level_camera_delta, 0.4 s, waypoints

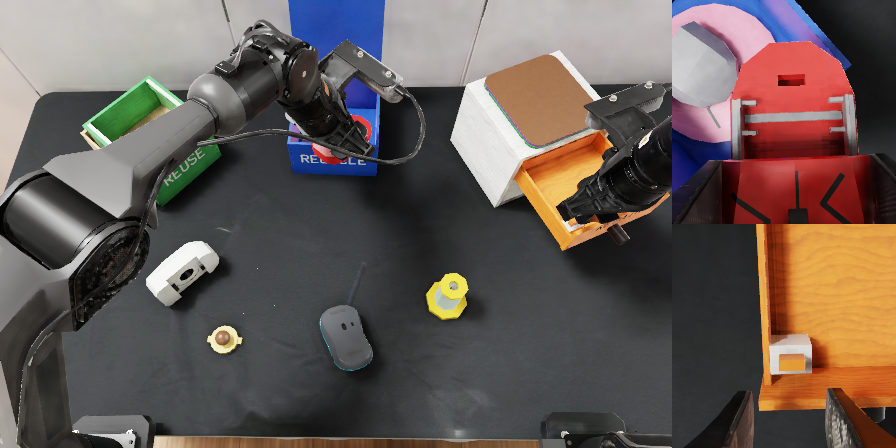R 302 548 289, -5 99 13, 92 0 39, 31. L -18 579 428, 23 93 28, 73 2 -68, 60. Camera 718, -3 90 44, 100 3 0

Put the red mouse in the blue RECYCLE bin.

R500500500500500500501 L496491558512439494489
